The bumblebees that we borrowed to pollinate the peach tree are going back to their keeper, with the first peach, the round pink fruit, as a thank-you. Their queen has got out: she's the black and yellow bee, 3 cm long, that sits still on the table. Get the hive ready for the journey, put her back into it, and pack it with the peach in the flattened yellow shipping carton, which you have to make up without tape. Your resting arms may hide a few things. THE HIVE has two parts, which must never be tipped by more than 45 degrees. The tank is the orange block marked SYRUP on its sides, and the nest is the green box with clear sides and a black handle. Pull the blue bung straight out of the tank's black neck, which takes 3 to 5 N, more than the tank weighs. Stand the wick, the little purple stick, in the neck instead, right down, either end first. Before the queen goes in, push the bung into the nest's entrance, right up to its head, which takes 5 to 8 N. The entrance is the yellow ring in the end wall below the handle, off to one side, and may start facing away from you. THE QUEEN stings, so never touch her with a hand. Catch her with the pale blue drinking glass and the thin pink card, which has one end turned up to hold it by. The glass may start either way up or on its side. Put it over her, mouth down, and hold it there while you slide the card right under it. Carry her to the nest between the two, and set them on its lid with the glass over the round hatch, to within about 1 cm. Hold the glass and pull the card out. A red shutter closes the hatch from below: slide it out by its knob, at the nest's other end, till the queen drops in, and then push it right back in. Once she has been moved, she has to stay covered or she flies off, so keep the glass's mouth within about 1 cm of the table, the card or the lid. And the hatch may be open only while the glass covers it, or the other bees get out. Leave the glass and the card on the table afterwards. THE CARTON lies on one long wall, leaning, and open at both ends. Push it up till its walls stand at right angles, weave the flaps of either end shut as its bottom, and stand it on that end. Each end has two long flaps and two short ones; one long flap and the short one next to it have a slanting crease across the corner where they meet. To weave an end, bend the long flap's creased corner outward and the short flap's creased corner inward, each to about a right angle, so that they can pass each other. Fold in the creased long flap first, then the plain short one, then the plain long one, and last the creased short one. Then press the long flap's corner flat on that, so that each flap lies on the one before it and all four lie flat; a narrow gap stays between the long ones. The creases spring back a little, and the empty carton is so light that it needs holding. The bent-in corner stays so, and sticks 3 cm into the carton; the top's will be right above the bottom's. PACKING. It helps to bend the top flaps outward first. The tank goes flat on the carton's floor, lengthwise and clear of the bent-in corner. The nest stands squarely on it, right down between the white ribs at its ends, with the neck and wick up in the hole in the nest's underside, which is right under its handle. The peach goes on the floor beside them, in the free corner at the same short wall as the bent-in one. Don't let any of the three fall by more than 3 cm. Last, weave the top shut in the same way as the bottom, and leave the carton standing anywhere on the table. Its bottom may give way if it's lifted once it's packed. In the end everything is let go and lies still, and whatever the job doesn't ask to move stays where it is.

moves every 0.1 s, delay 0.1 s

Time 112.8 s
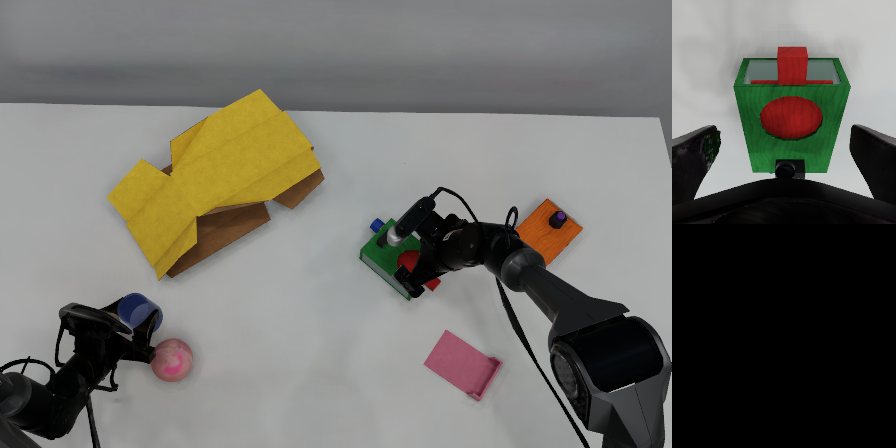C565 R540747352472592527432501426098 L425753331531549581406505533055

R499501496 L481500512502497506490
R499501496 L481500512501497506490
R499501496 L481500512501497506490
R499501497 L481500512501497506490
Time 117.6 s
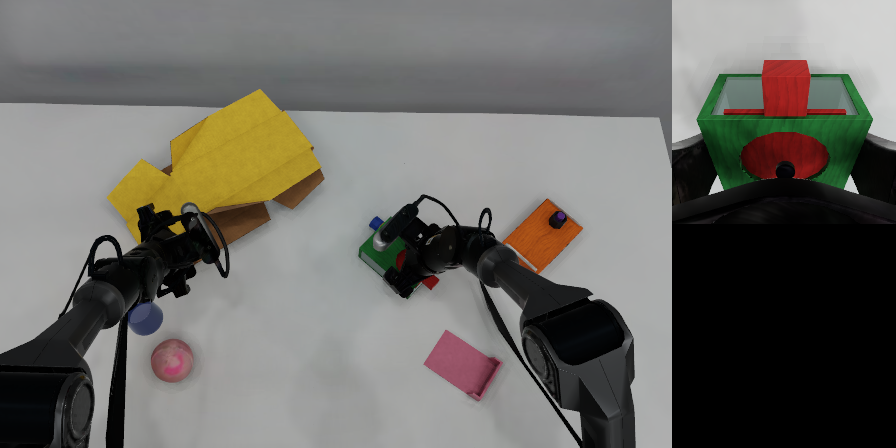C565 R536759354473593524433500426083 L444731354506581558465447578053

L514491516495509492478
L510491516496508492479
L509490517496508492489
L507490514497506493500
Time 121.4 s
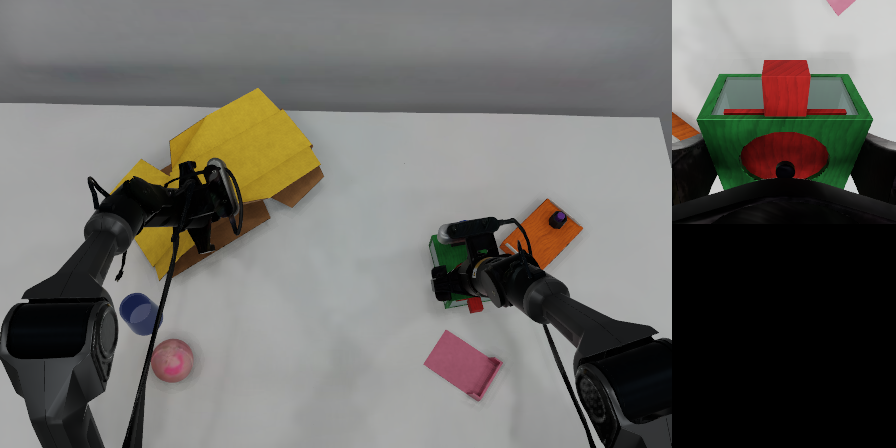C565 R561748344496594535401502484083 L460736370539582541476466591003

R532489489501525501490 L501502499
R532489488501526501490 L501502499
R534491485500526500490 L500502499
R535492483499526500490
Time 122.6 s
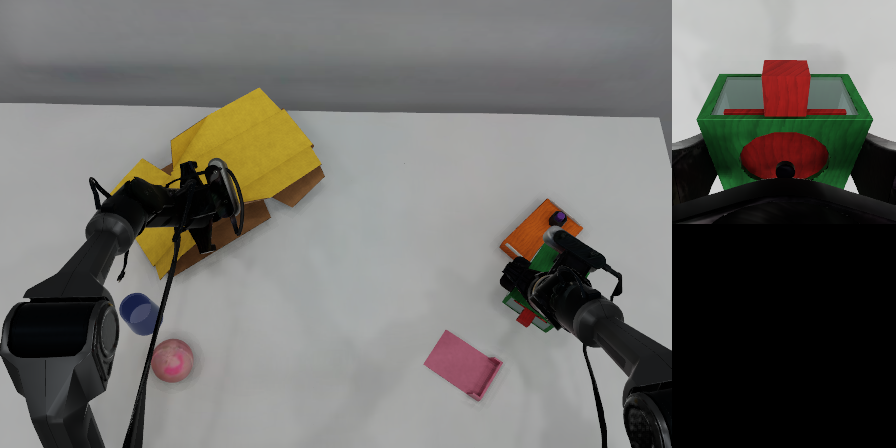C565 R591742335522593531422498563083 L460737370540582541476466591003

R523530485497516498490
R517526487497511499490
R510522491498506499490
R506520493499503499490
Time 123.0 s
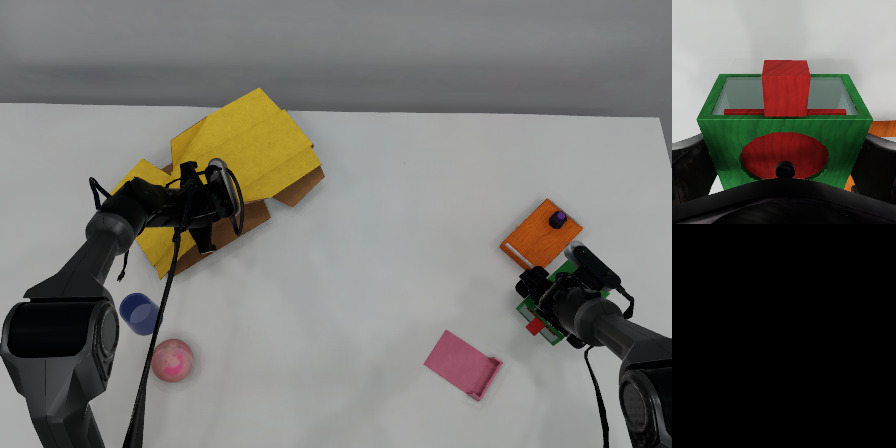C565 R598750331528593525434499576083 L460737370540582541476466591003

R505519493
R504517493
R504514493498502499490
R505511493497502499490
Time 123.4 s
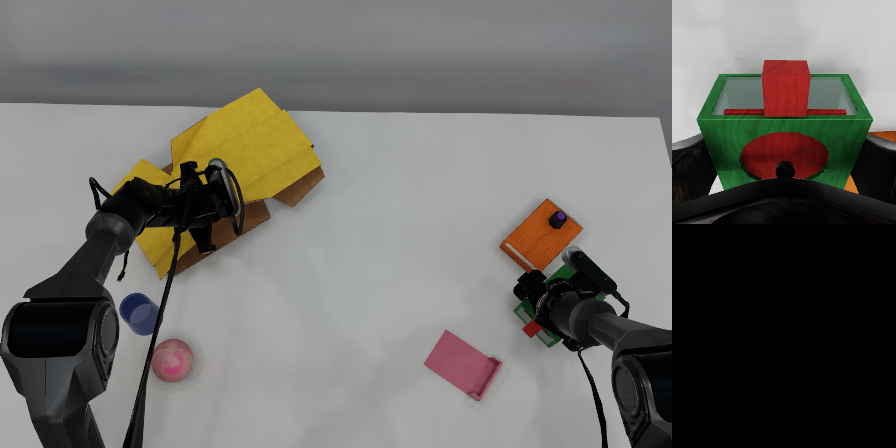C565 R598754332527593526435498576083 L460737370540582541476466591003

R504508492497501499490
R504505493498501498490
R504507494
R503509493
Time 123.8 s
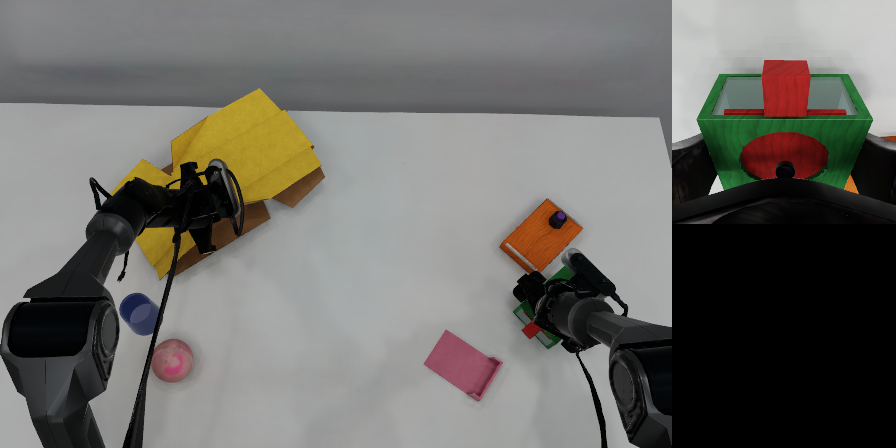C565 R599756332527593526436498577083 L460737370540582541476466591003

R503512493497500499490
R502509493497500499490
R502507493497500499490
R504504493
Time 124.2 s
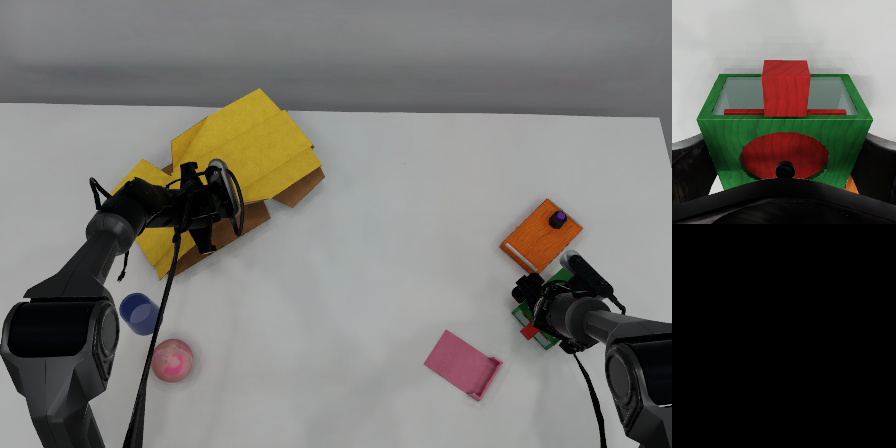C565 R598758331527593525436498577083 L460737370540582541476466591003

R504503493
R504503493
R504503493
R504503494
R503502495
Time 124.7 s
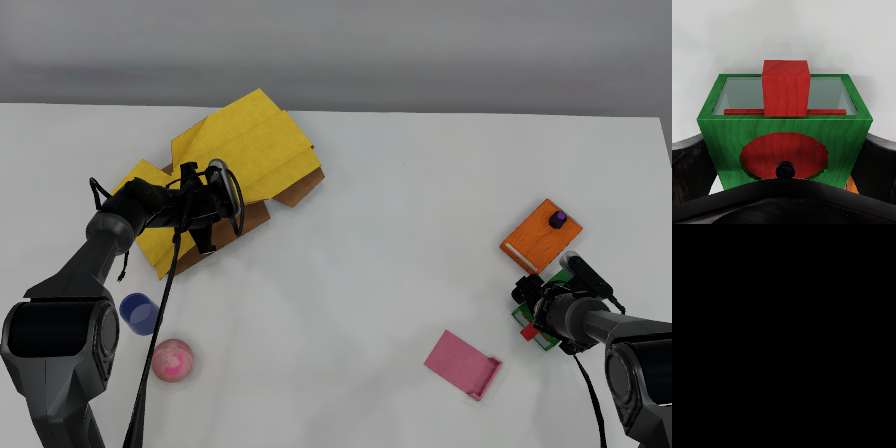C565 R598759331527593524436498577083 L460737370540582541476466591003

R503501496
R502500497
R502500498
hold
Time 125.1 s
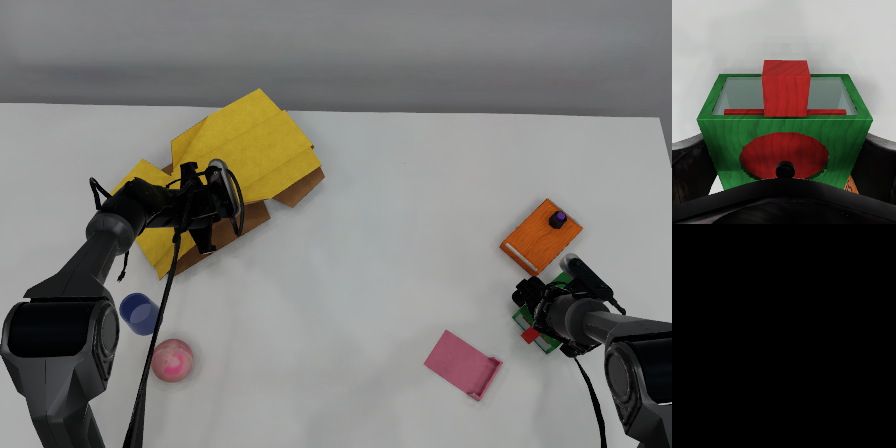C565 R599759330528593524436500577083 L460737370540582541476466591003

hold
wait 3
L501497500
L501495500
L513495501499493499499
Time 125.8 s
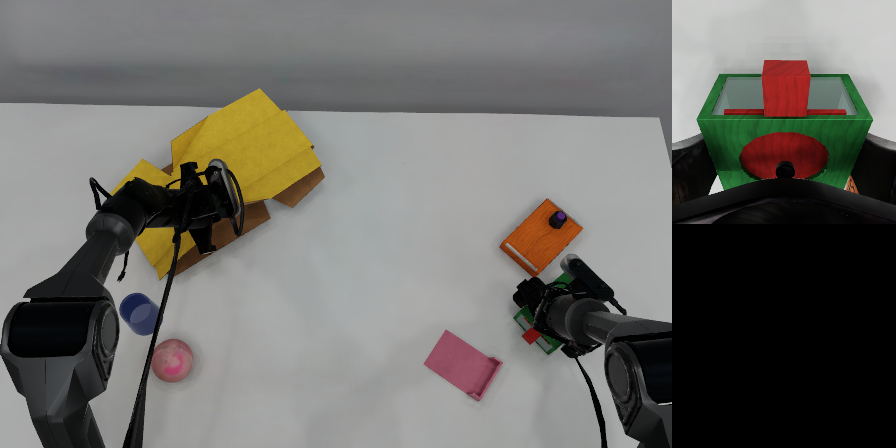C565 R599759330528593523436500577083 L460737370540582541476466591003

L525495504497486499499
L538495505496480498499
L544494506497477498499
L545492507498476497499
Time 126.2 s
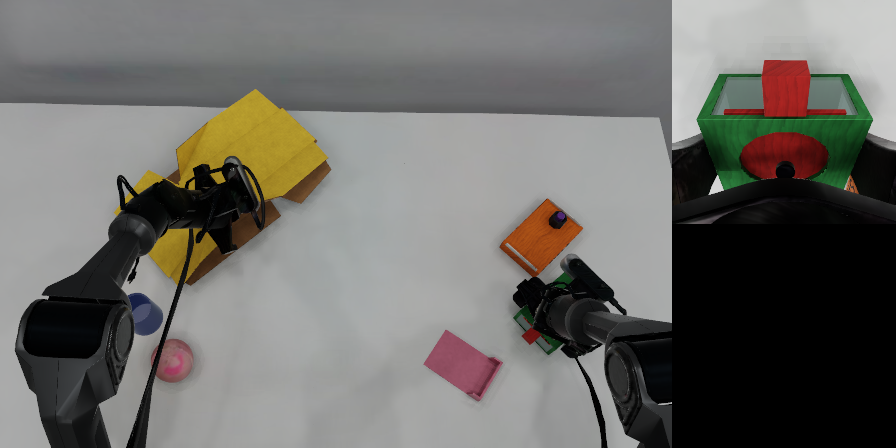C565 R599759330528593523436500577083 L468738369534584542463471588003

L543491509498475496499
L541491510498474496499
L540492511499474496499
L539492509499474496499
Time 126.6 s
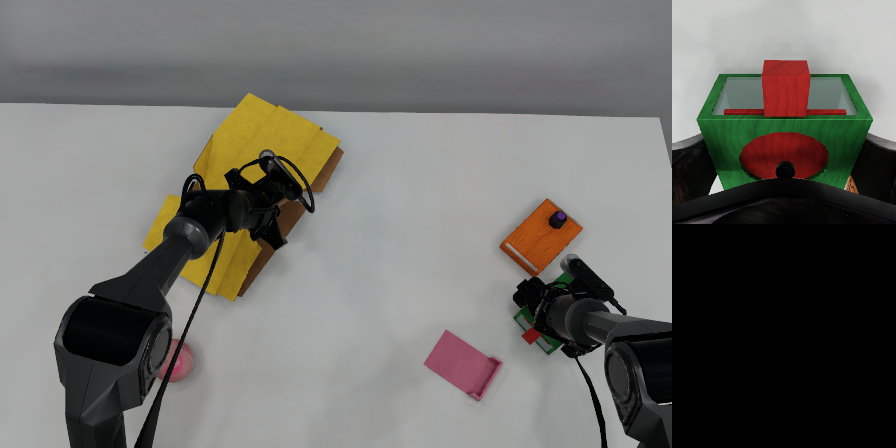C565 R599759330528593523436500577083 L481738370523586545440476576003

L538493506499474495499
L537493503498474495499
L535494501498474495499
L534494499498475495499
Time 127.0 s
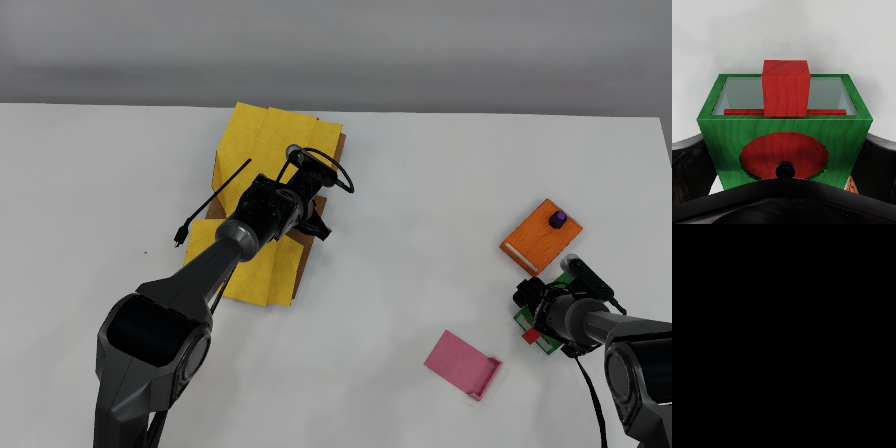C565 R599759330528593523436500577083 L495737372511587548418481553003

L532494497498475495499
L531494495499475495499
L529493494499475495499
L520493495500482496499
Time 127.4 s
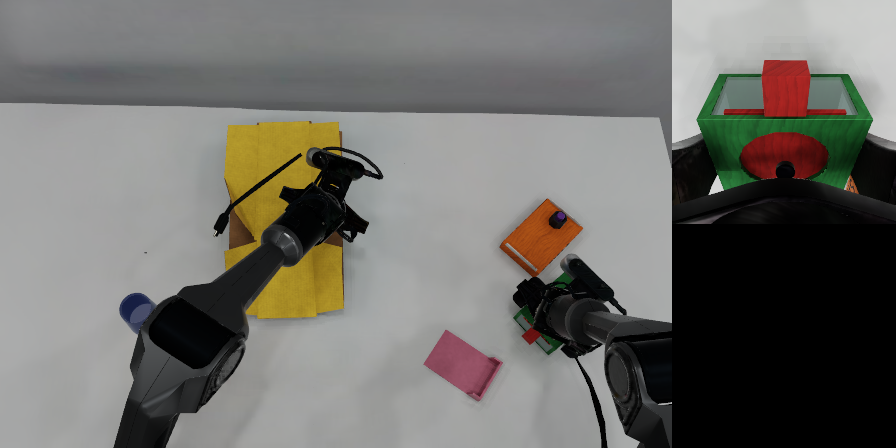C565 R599759330528593523436500577083 L504737370503588547407485532003

L517493495501484496499
L515494496501485497499
L516494496501485497499
L513493496501489498499
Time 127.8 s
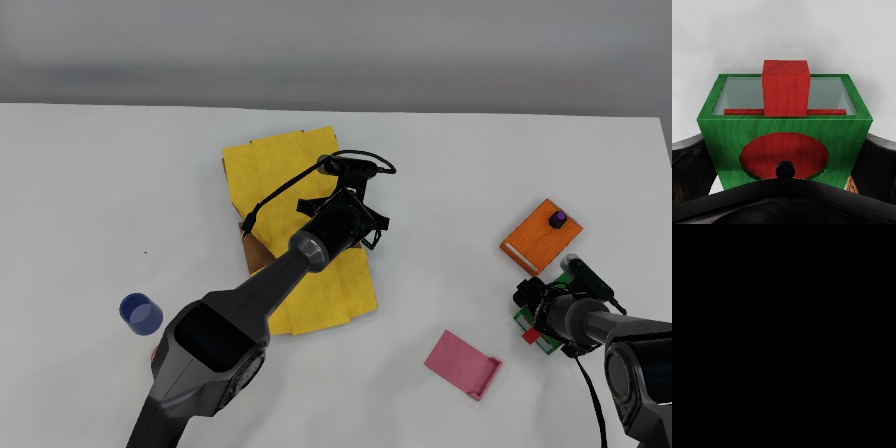C565 R599759330528593523436500577083 L509737368497588546402489515003

L511493497501491498499
L510493498502491498499
L510493498502491498499
L510493497502491498499
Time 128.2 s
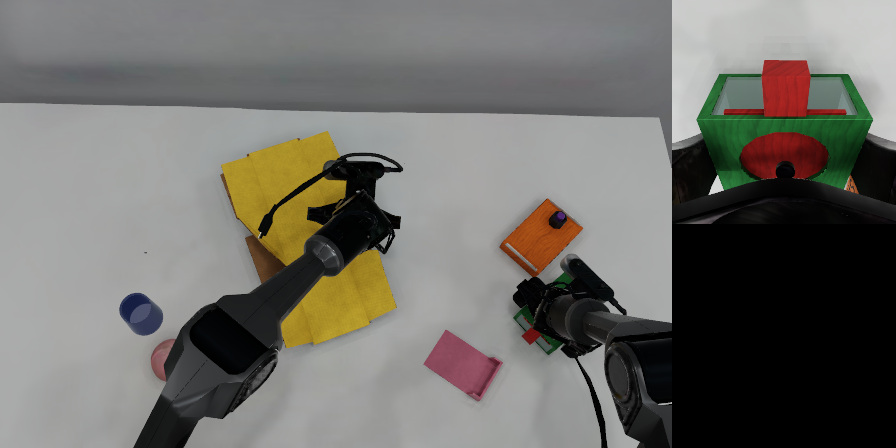C565 R599759330528593523436500577083 L512738367493589545401490504003

L509493498501494499499
L506495499501496499499
L504497501502497499499
L504497501
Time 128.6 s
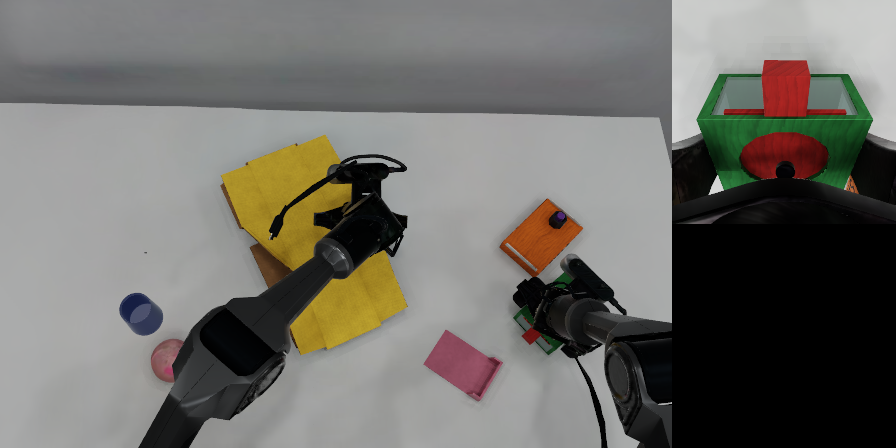C565 R599759330528593523436500577083 L514738366491589545400491497003

L504496501
L504496501
L503496501
L503496501
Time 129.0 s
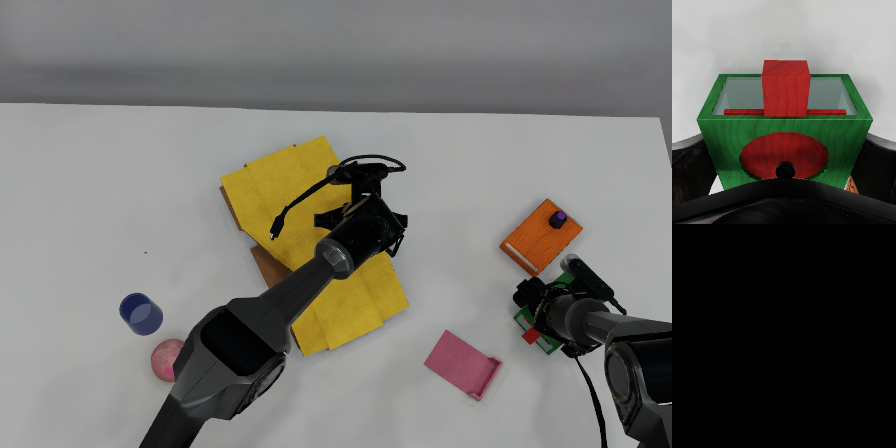C565 R599759330528593523436500577083 L514738366491589545400491496003

L503496501
L503496501
L502497501
L501497502
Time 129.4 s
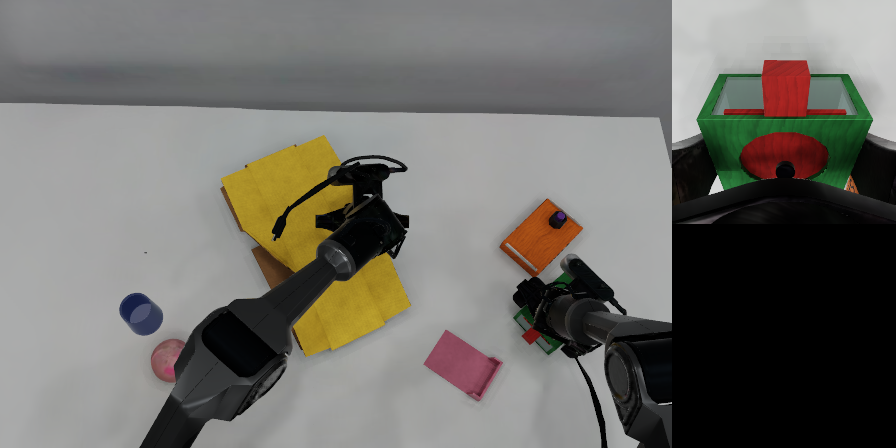C565 R599759330528593523436500577083 L515738365490588546400491496003

L501497502
L500498502
hold
hold
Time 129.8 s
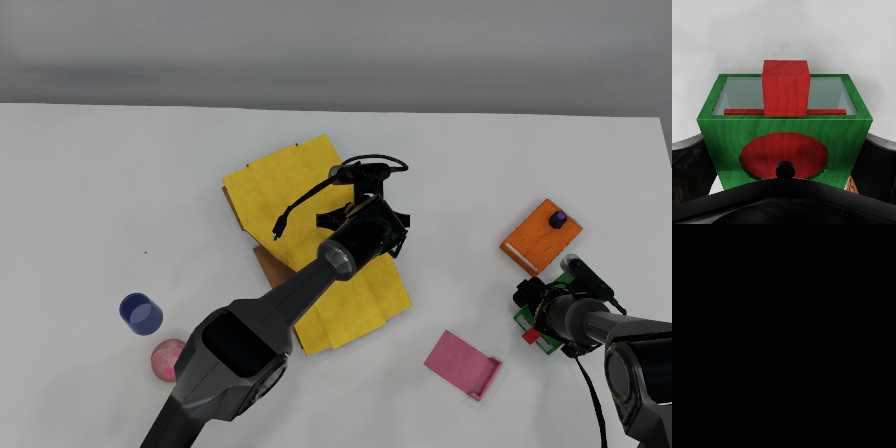C565 R599759330528593523436500577083 L515737366491588546400492496003

hold
L500499501500501500523
L500500500500501500523
L500500500500501500516
hold
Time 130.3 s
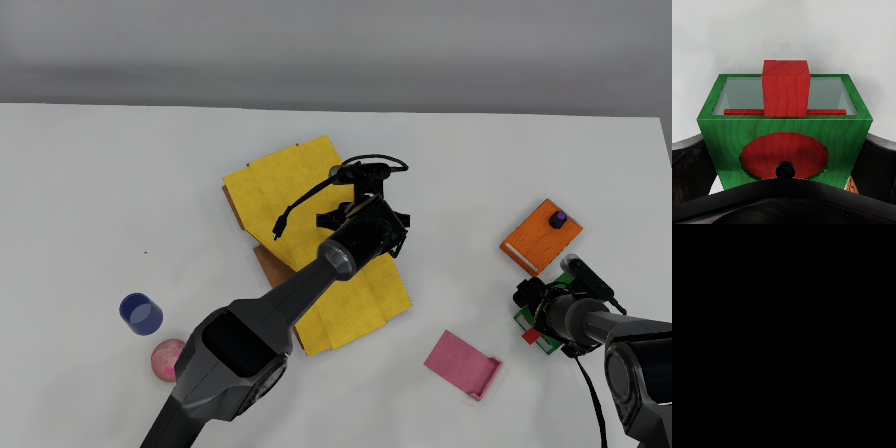C565 R599759330528593523436500577083 L515737366491588546400492496023

hold
hold
hold
hold
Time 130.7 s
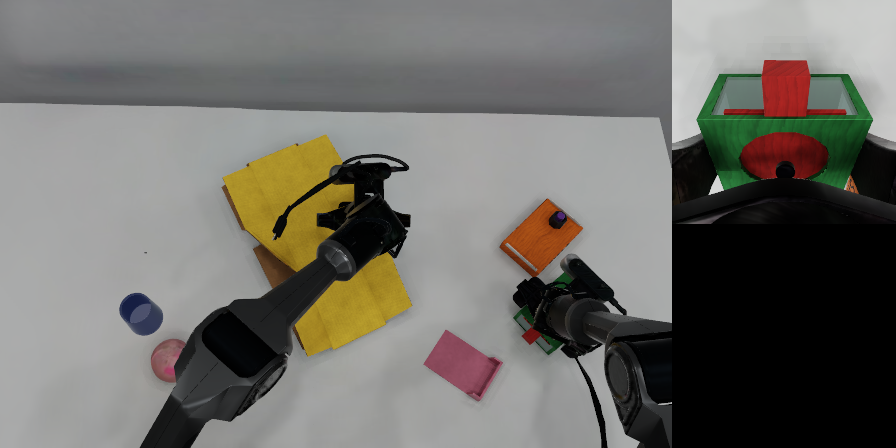C565 R599759330528593523436500577083 L515737366491588546400492496024

hold
L500484492
L501469483
L494461474507505498500
